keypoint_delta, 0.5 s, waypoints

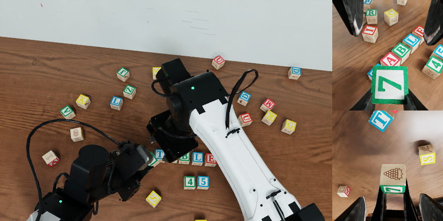R 4 612 216, -33 94 -9, 55 11 -83, 50. L -33 663 193, 67 55 50, 59 0 -81, 29. Camera 777, 2 89 46, 100 -3 0

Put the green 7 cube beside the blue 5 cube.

R483545504506507482517495477 L500499500494501508506501492
